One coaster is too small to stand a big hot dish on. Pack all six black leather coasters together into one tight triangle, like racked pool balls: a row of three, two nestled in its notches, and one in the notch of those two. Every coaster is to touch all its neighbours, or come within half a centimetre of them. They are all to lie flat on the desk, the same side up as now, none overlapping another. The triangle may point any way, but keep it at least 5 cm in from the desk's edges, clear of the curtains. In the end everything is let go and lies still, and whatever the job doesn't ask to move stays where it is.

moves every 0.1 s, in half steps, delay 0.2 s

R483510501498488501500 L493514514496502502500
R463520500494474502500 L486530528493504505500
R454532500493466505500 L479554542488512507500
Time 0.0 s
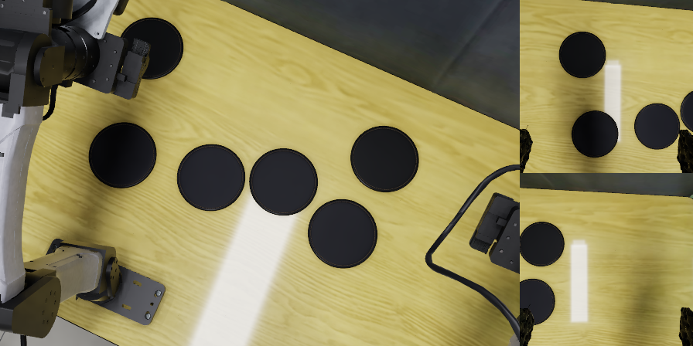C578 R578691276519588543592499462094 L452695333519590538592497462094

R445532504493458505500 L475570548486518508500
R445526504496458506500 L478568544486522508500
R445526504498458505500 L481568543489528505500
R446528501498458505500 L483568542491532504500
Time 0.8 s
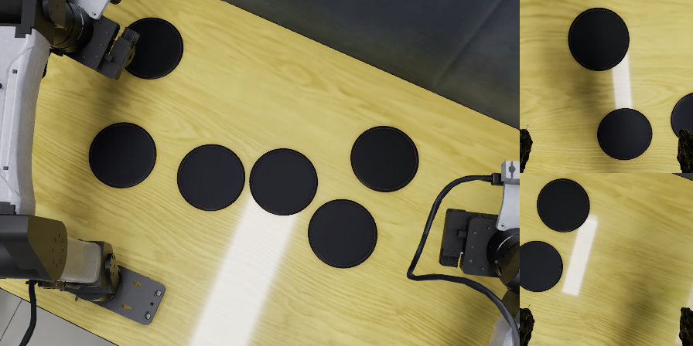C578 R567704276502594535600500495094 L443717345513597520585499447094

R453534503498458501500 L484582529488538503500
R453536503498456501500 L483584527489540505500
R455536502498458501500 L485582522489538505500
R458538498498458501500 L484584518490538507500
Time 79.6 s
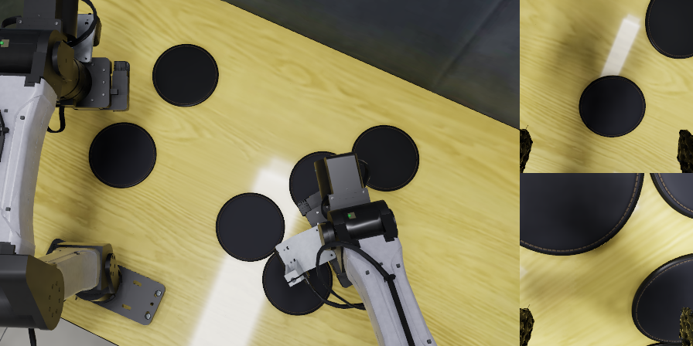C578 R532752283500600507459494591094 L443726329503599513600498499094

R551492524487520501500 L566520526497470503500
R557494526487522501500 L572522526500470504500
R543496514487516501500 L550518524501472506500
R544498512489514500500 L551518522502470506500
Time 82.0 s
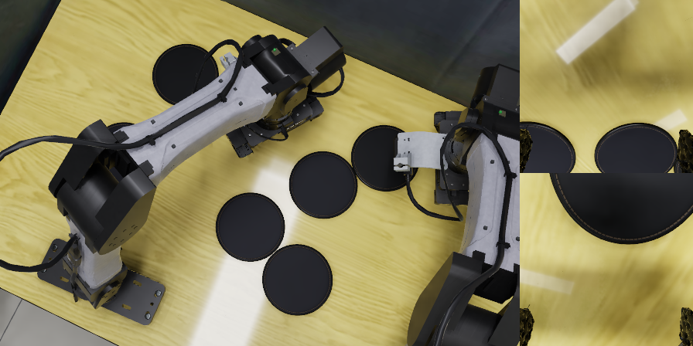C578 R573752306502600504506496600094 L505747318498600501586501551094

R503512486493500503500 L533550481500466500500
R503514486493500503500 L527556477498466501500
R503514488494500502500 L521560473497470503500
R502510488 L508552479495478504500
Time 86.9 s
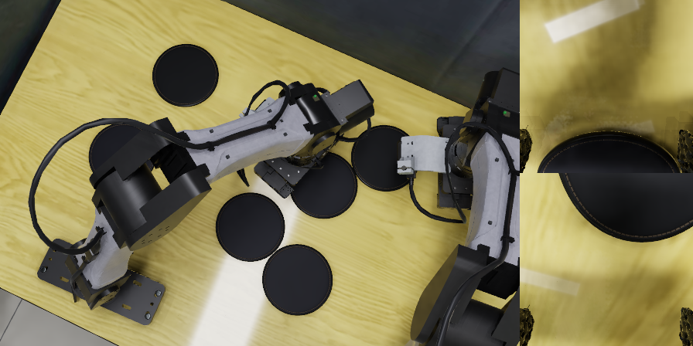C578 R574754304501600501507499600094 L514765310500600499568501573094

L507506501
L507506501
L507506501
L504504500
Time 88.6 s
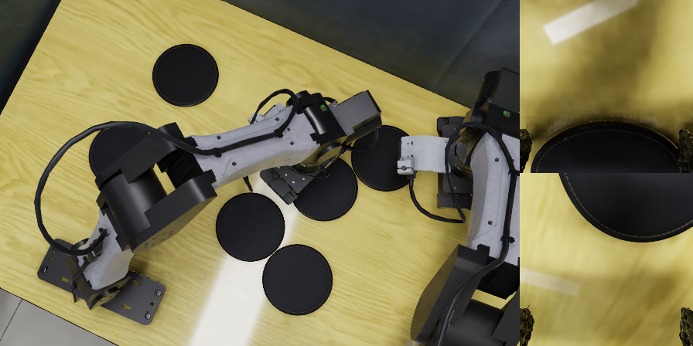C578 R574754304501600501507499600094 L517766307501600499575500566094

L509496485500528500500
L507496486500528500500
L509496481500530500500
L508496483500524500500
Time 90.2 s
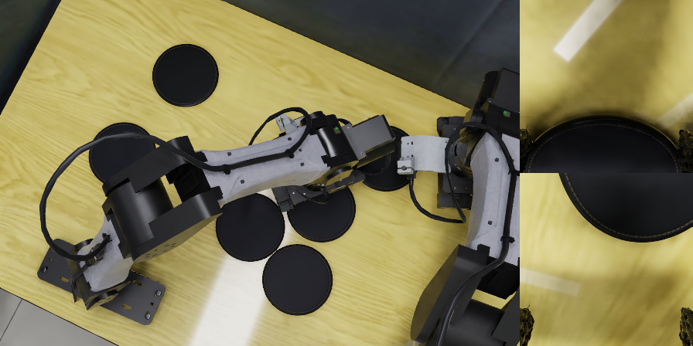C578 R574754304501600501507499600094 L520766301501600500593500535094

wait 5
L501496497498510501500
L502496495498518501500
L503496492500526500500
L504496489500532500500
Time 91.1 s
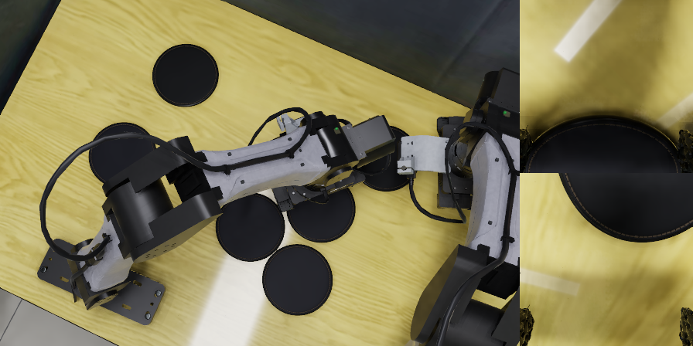C578 R574754304501600501507499600094 L520766301501600500595500532094

L501496493500524500500
L501498497500514500500
L500496500500506500500
hold
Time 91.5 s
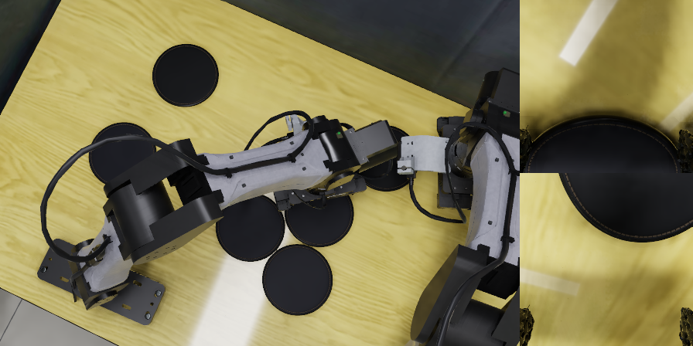C578 R574754304501600501507499600094 L521766300500600500598500521094

hold
hold
hold
hold
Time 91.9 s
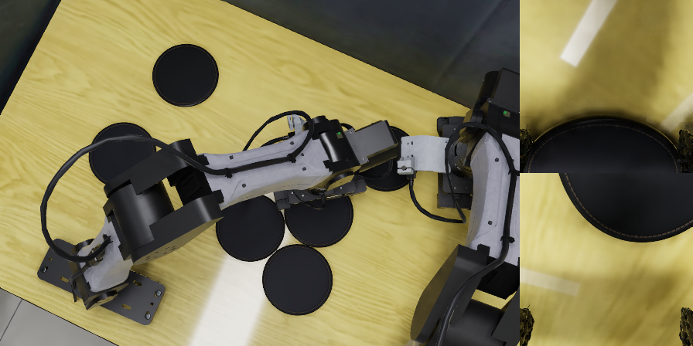C578 R574754304501600501507499600094 L521766300500600500598500519094

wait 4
L493498514500494500500
L488498527500488500500
L487496532499486498500
L486496534499484498500
L503460532503488492500
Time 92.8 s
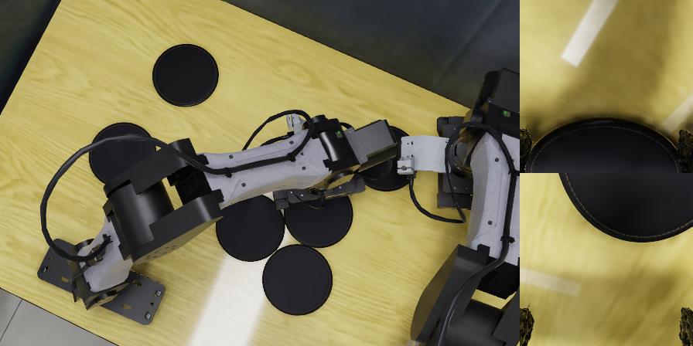C578 R574754304501600501507499600094 L520766301500600499598501521094

L518424527508490483500
L506416545508480483500
L486422565507466486500
L477450558503468492500
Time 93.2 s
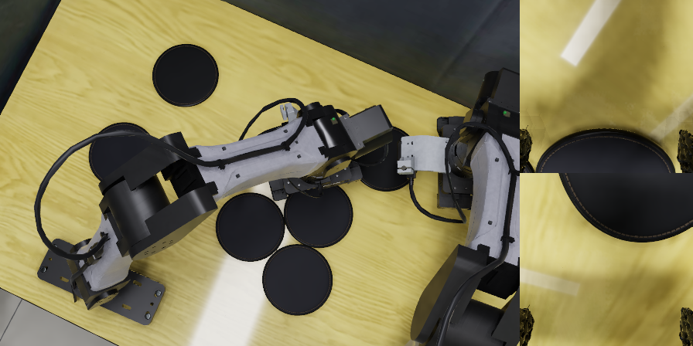C578 R574754304501600501507499600094 L520760305503600501597497524094

L464474559500462496500
L458480559500458496500
L468480553502462495500
L455484556501458497500
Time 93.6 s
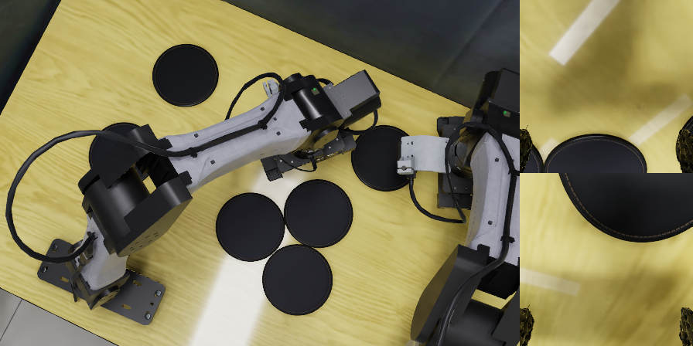C578 R574754304501600501507499600094 L515755313504600502592496539094

L446490551499456498500
L453492542499460498500
L444492548501456497500
L441492549501454497500
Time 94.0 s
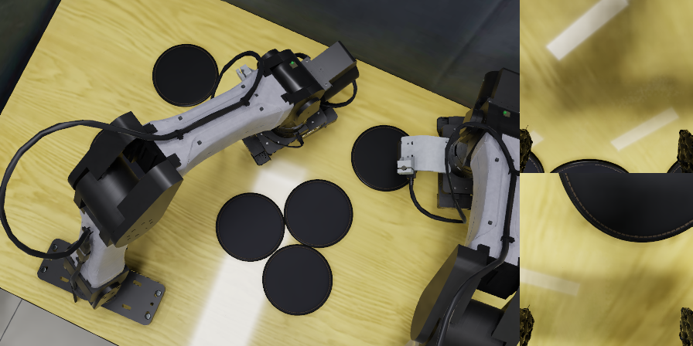C578 R574754304501600501507499600094 L506754323503600502582497557094

L449496539501460497500
L442496542501456497500
L437498540499454498500
L449498533501462497500
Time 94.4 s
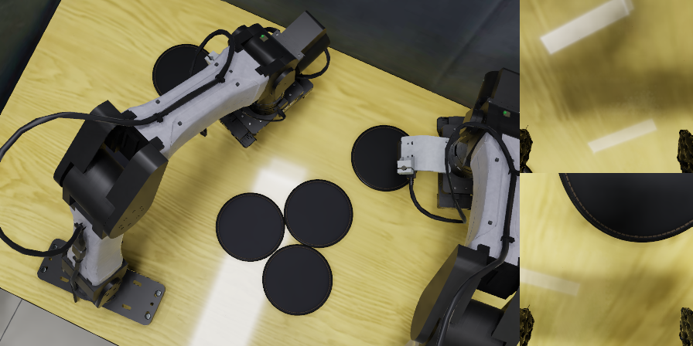C578 R574754304501600501507499600094 L500754329503600502572497569094

L440498537501458497500
L435498536501454497500
L447498529501462497500
L436498534501458497500
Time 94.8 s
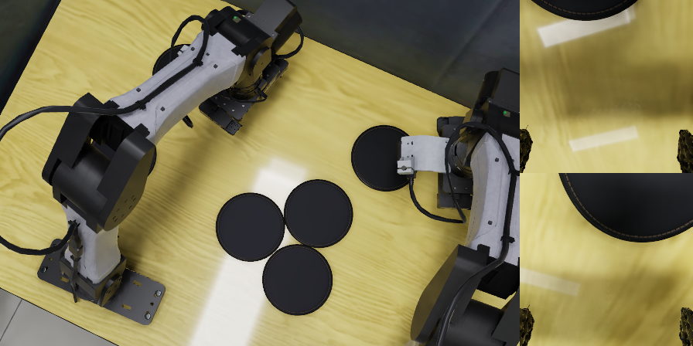C578 R574754304501600501507499600094 L491754335502600502558497581094

L431500532501454497500
L445500524502462499500
L436502528504456498500
L431502527504454498500
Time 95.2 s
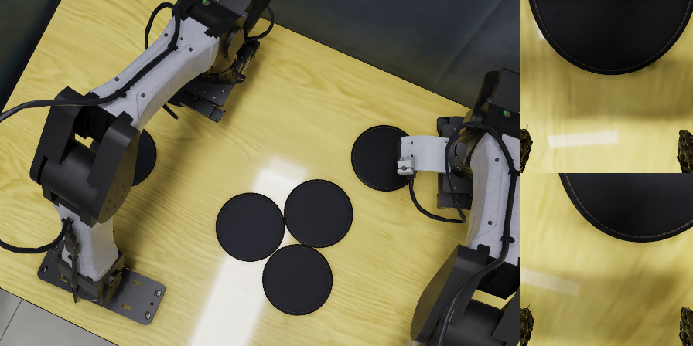C578 R574754304501600501507499600094 L481754340502600502541498591094

L446502521503462497500
L436502528505458496500
L431506527505454496500
L444504522506462498500
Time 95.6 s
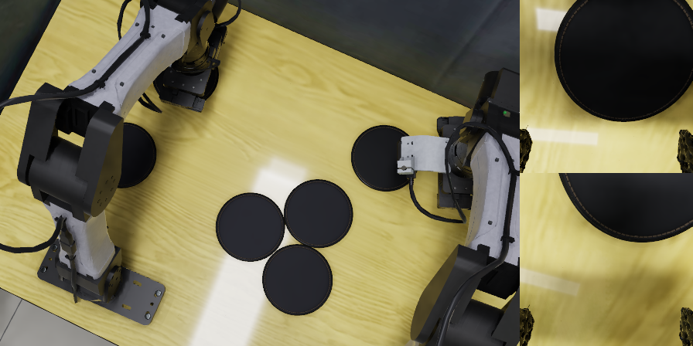C578 R574754304501600501507499600094 L472754343501600501525499597094

L442512523506460498500
L450516519506462498500
L451520519506464498500
L454522520506466498500
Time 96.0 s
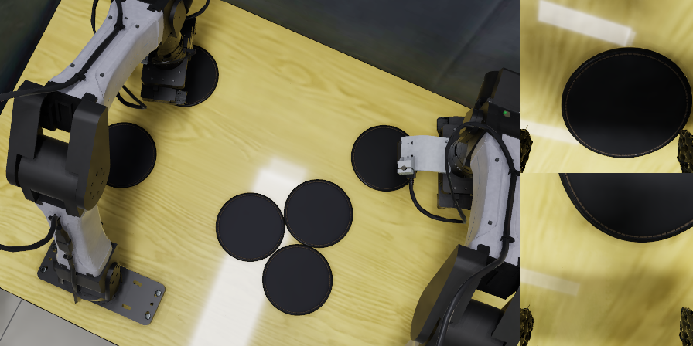C578 R574754304501600501507499600094 L463756345500600499508501600094

L462524518506470499500
L471526514504474500500
L475528513504478498500
L483524512504482498500
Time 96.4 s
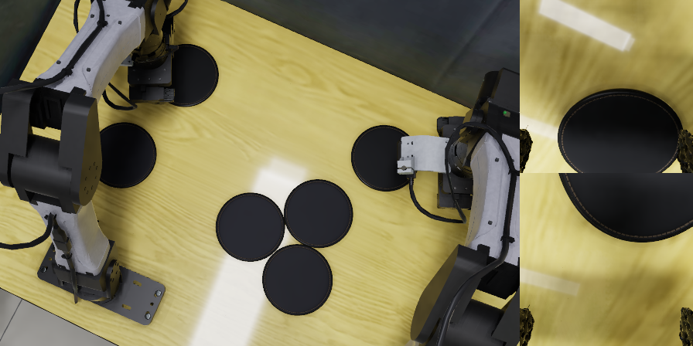C578 R574754304501600501507499600094 L457757346500600499496501600094

L483528512504484498500
L485530511504484498500
L482532510502484499500
L484530509503486501500
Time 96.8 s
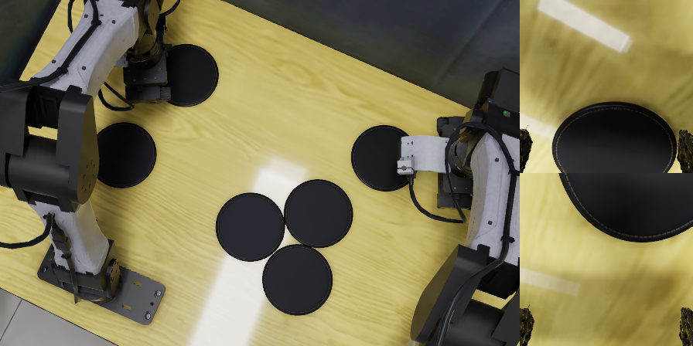C578 R574754304501600501507499600094 L454759346500600499491501600094

L491532508503488501500
L494536507502490499500
L496532506502492499500
L496530506502492499500
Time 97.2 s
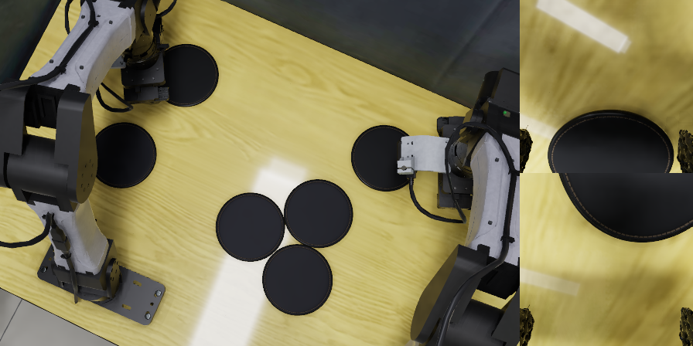C578 R574754304501600501507499600094 L454759346500600500490500599094

L494528507502492499500
L494528507500492500500
L494526507500492500500
L494526507500492500500
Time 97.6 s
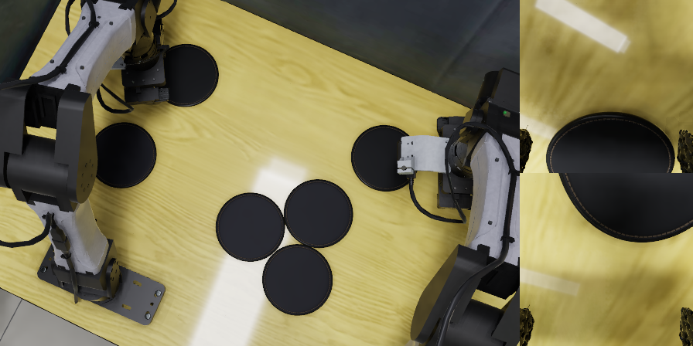C578 R574754304501600501507499600094 L454760346501600500490500599094

L495524504500492500500
L494516502500494500500
L497506503
hold
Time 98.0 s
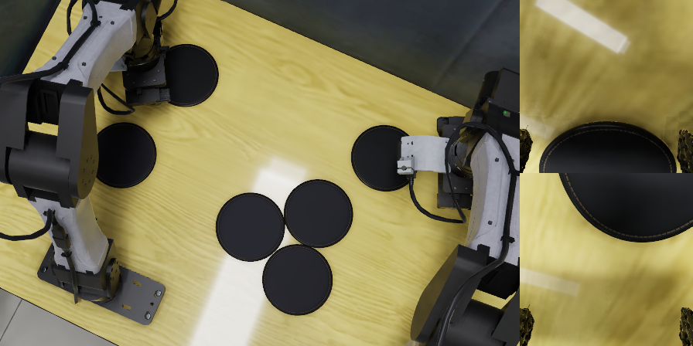C578 R574754304501600501507499600094 L453763347501600500487500599094

hold
hold
hold
L502504499
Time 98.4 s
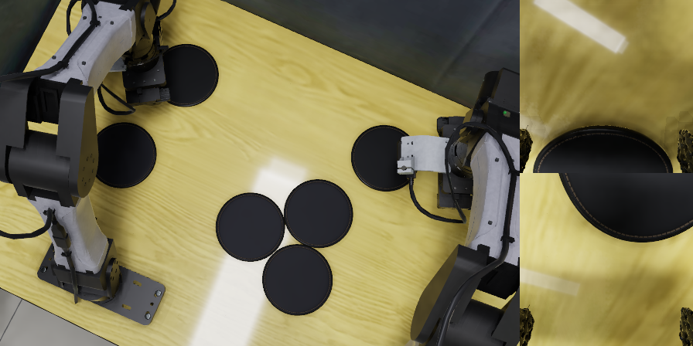C578 R574754304501600501507499600094 L453763347501600501486500599094

L504510498
L504512498
L504512498500498500500
L504508498
L504506498
L504504498
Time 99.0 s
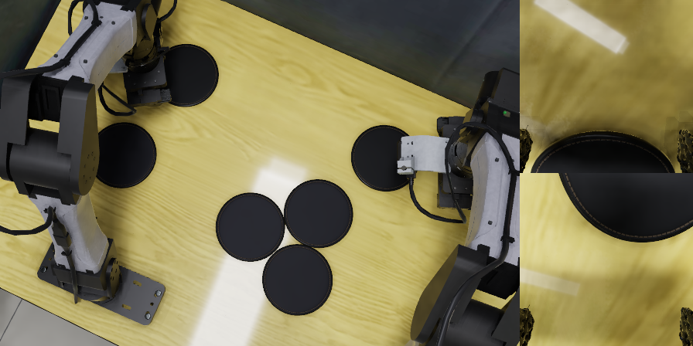C578 R574754304501600501507499600094 L453765347501600500485500599094

L504504498
L503502497
L503502497
L503502497
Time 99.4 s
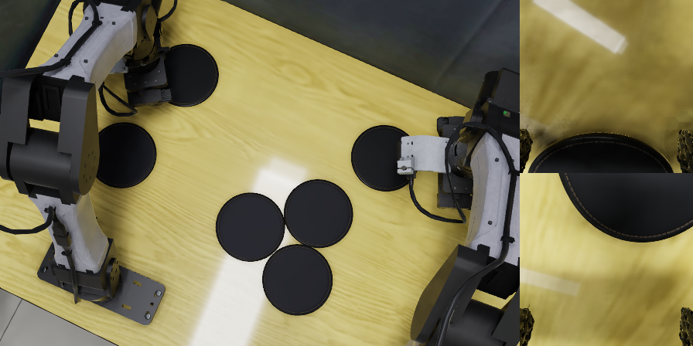C578 R574754304501600501507499600094 L453765347501600501484499599094

hold
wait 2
R487490510 L510498498500508500500
R474482520498498501500 L518498497500514500500
R463498531498502501500 L528498495500520500500
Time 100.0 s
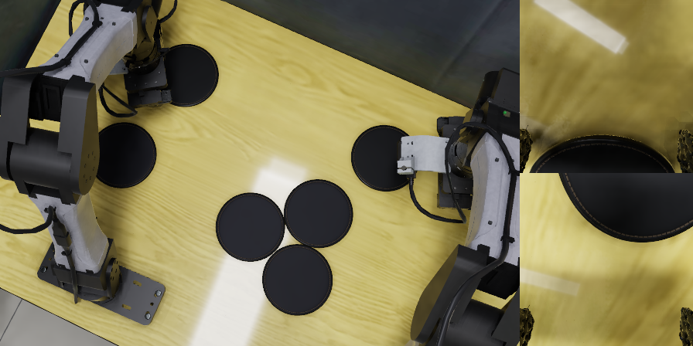C578 R574754304501600501507499600094 L453766347501600500484500599094

R452526531495506504500 L534496492500526500500
R455554517489510505500 L537498491500530500500
R465566510489514505500 L541498489500534500500
R476554510493512503500 L551498482500542500500
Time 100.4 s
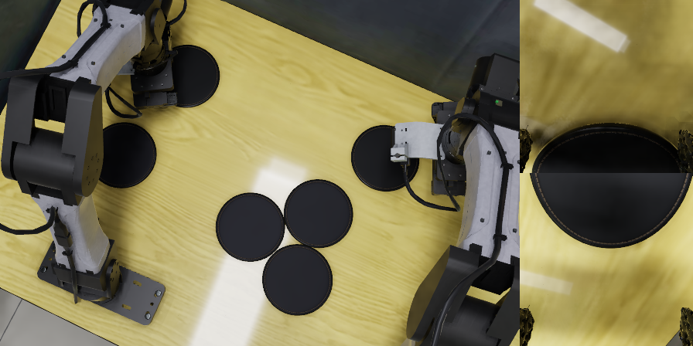C578 R569754309501600501507499600094 L458766346501600500494500600094

R481544512498508501500 L559498479500550500500
R482540510 L563498475500554500500
R483540507 L563496473500556500500
R485540500 L564496471500558500500
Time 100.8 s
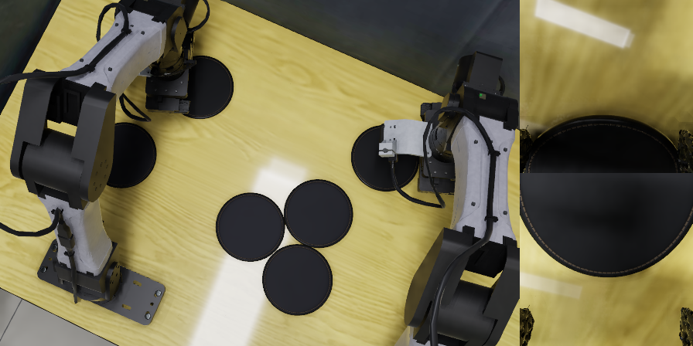C578 R568756311501600502510498599094 L467766343501600501515499599094

R486538497 L563496469500558500500
R487536495494500502500 L561496465500558500500
R488534497 L560496463500558500500
R487534495494500502500 L558496462500558500500
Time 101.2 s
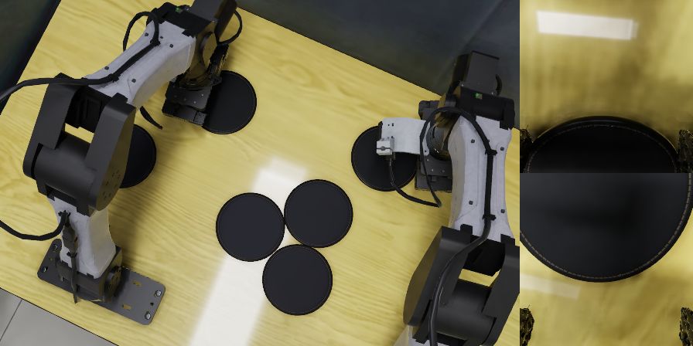C578 R568757311501600502511498599094 L476766339501600501538499593094

R487534495494500502500 L557496460500558500500
R487528495 L556496459500558500500
R491516499 L554496458500558500500
R496504502 L535496470500542500500
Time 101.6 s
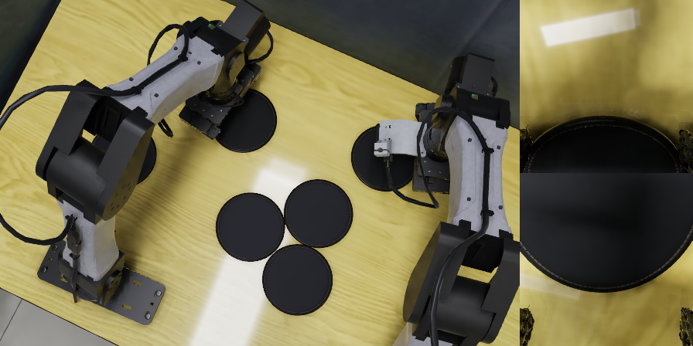C578 R567761311500600499510500599094 L486766333501600500561499579094

L531494471500540500500
L528494475500538500500
L531494471500538500500
L525494476500530500500
